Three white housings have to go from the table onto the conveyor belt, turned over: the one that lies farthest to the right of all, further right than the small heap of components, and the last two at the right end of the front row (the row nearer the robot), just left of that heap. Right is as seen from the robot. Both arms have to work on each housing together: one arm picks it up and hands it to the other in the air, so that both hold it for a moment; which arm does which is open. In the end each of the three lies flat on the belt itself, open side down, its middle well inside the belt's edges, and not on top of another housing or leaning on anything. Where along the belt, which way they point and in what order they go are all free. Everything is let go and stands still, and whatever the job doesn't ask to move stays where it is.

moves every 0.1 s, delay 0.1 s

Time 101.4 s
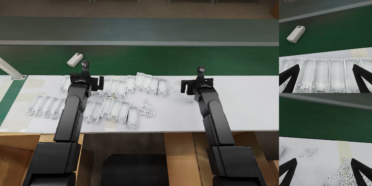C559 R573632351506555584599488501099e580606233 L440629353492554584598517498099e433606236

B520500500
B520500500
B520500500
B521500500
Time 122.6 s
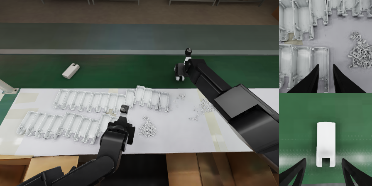C559 R567641368502587549600500496065e594585274 L487639289510585551598501478025e417603231

R497494494 L504503496
R499494494 L503503496
R499494494 L501503497
R499494494 L501503497
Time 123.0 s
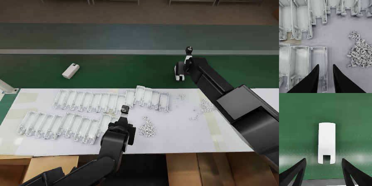C559 R566639367502587549600500496065e596585273 L488640288511586550598500478025e418603231

R498494494 L501502497
R498497495 L501502497
R499499496 L501502497
R500500497 L501502497
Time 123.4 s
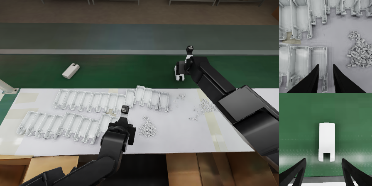C559 R566637366502587550600500496065e596585273 L488640288511586550598500478025e418603231

R500500497 L501502497
R500501497 L501502497
R499501497 L501502497
R499501497 L501502498
R500501497 L502501499
R499501497
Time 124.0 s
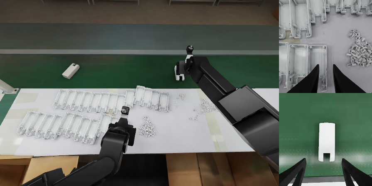C559 R566637366502587550600500496065e596585273 L488640288511586550598500478025e418603230

R500501497
R500501497
R499500497
R499501496
R499501497
R500500498
R500500498
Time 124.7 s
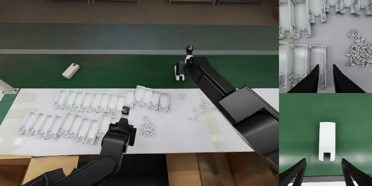C559 R566637365502587550600500497065e596585272 L488640287511586550598500478025e418603230

R500500498
R499500498
R500500498
R499500498
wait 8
R499499499500500501509 L499501500
R498498498500500502509 L499502500
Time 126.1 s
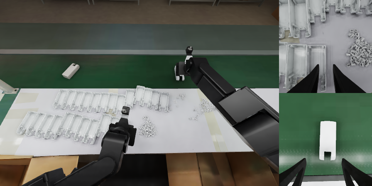C559 R565638365502587550600500497069e597586271 L489641287511586549598500478025e418603230

R495496495500500506505 L499506501
R493494493500501509500 L498509502
R491492491500501511500 L497513503500500501500
R488490491500500513500 L497514504
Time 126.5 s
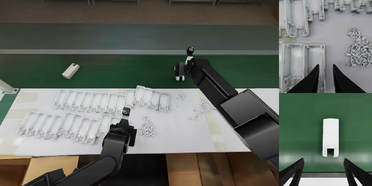C559 R563637362493587549599510496073e598587268 L489644287512586549597499477025e418603230

R488489491501500513500 L496513504
R489489491501501512500 L497511504500500501500
R489489490501500512500 L497508503
R488488491501500513500 L497505503
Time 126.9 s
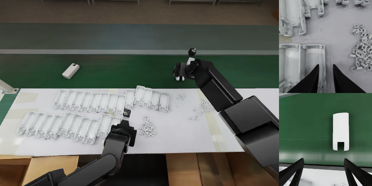C559 R557634357479584550596526497073e599590263 L489649288512586549597500476025e419603230

R490488491501501513500 L498501503500499500475
R489489491501500512500 L498500503500499500475
R488489491500500512500 L498499503501500500489
R488489491500501513500 L498499503
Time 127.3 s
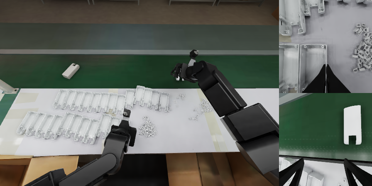C559 R553630353465580550591542497073e599593258 L489650288512586549597500476002e419603230

R487488492501500513500 L497497502
R486490490501500513500 L497495502
R485489491501500513500 L498485503
R483489490501500514500 L499477502
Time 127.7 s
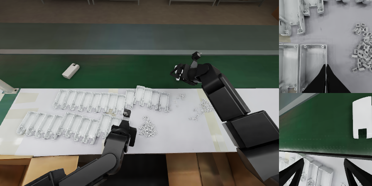C559 R550627349453573550583556497073e599595252 L488649287511588547597501477002e419603230

R482488491501500514500 L503466506502500498499
R483488491500500514500 L504460509502500497499
R483488491500501514500 L506459517504500492499
R483488491501501514500e485511486 L508462521503499487499e497498508
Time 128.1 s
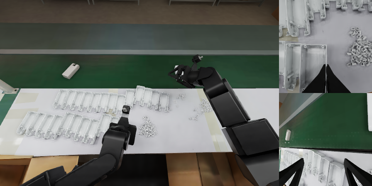C559 R545624345442564551572569497073e597598247 L490639288515588545597495478002e419603232

R482488490501500514500 L505467525502498484499
R483489490500500514500 L504467533502496481499
R485488491500500514500 L503467536503496481499
R485488491500501514500 L503467536503496481499
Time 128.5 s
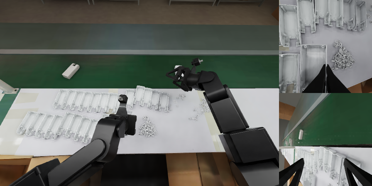C559 R540621341432552551559581497073e593601241 L495630296536583542593469481002e418603233

R485489491501501513500 L503469534503496482499
R484488490501500514500 L505470534502496481499
R485488491500500514500 L504473534502496481499
R486488491500501513500 L502477535502496482499
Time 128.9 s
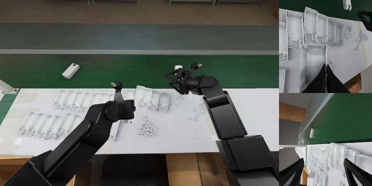C559 R535617337424540551545589498073e589604236 L500619306559569542580442484002e420603234

R485488491500501514500 L500484534500495483499
R485488490500500514500 L500486534500495483499
R486489491500501514500 L502486533499496482499
R487488491501501514500 L501487533499496482499
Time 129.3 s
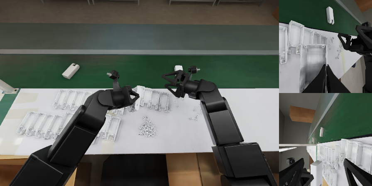C559 R530614333418526551529596498073e584606231 L503614316575552541561422488002e425605235

R486489490500501514500 L501487534499495483499
R487489490500501514500 L501488532498496483499
R487488491500501513500 L503486532499496482499
R487489491500500513500 L502487533499496482499e525504512
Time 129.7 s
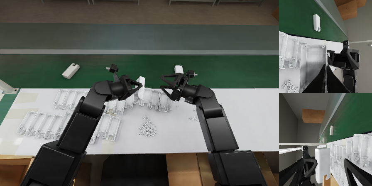C559 R525611328415512552513599498073e579608227 L506608326585531543537408493002e432607238

R490490494501500511500 L502489530499496483499
R493494497500501507500 L501491526498496486499
R496495499499501506500 L500493521498498490499
R497496500499501505500 L498494515500498495499
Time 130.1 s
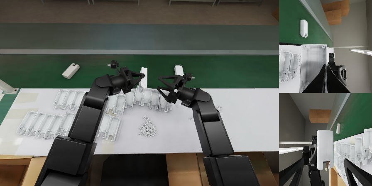C559 R522608326414504552504600499073e576609224 L508605335588514545517401498002e440609240

R497497500500501503500 L499493513501498495499
R498497501 L499493512501499494499
R498497501 L499493513500499494499
R498496501 L499492513500499495499
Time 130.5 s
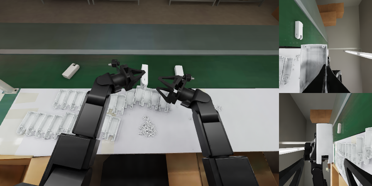C559 R522609326414503552503600499073e575609223 L509604338589507546509400498002e443609242

R498496501500501503500 L499492512500498495499
R497496501500501503500 L500492511501499495499
R497496501500501503500 L500492511501499495499
R498496501 L498494509
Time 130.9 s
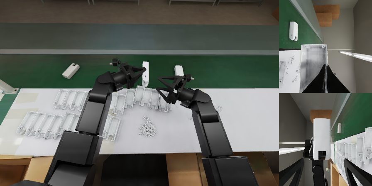C559 R522609325414503552503600499073e575609223 L510602340589501546501400500002e445609244

R498496501 L497494507e496498506
R498496502 L497495505e494498505
R498497501 L497496504
R500498501 L497497503
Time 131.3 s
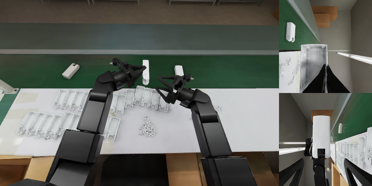C559 R521608326415502552501600499073e574610223 L510601342588499547499400500002e446609245

R500498501 L497497503
L497497503
L497497503
L497497503
L497498503
L497499502
L498500501
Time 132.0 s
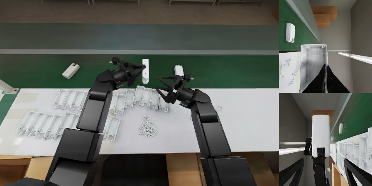C559 R521608326415501552501600499073e574610223 L510601342588499547499400499002e445609245

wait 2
R497500503
R494499506
R486499512
R479497518
R475498521
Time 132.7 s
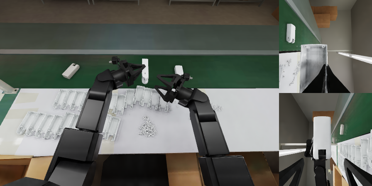C559 R519607329416500554499600500073e571610226 L509601342588499547500400499002e445608246

R472499518
R477502512 Le493498502
R482502509 Le493498502
R488502506500498497500
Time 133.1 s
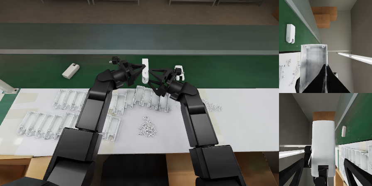C559 R512606334416499554499600500073e567610232 L509601342588500547500400499002e444608246

R492501505e506498510
R494500504501499498460e508497509
R497502502500499499460
R501503501500499498471
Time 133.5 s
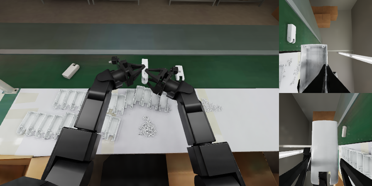C559 R509606335416499554499600500043e567610233 L509601343588500547500400499002e443608246

R501502501500499498487
R501502501500499498487
R501502501500499498487
R501502501
R501502501
R501501501
R501502502
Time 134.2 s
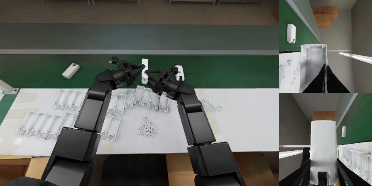C559 R509606335416500554499600500043e567610234 L509601343588500547500400499001e443608246

R501501501 L499499499500500500525
R501501501 L499499499500500500525
R504501500 L494499496500500500518
R506500498e512498501 L489500493
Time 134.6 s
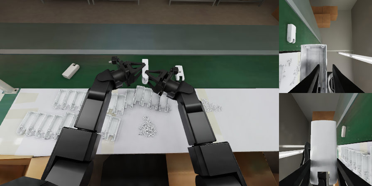C559 R509606335416500554500600500043e569610234 L509601342588500547500400499025e442608245

R510501497501499497490e516497500 L480500489
R512504496501499495490 L474502484
R512506501500499491490 L473504485500498501540
R512508505500499487490 L478503486500498501540
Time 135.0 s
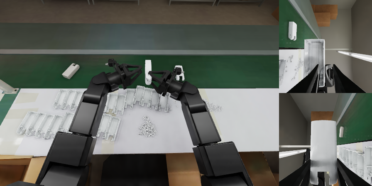C559 R514609335416505554505600498043e574609235 L503602338589500546500400499040e439608242

R512510511502499482490 L485503486500499500533
R510507518503499479490 L488503487501499501514
R508506521503498480490 L489505487500499501505
R509507520502498480490 L489505487
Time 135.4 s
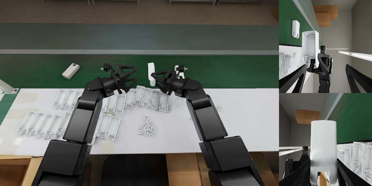C559 R519615340420527553531595498043e580606240 L501603333589500546500400500073e436609236

R510512519501499479490 L488505487
R511513519501499479490 L488506487
R511515519500499479490 L489505488
R511515520501499479490 L490504489
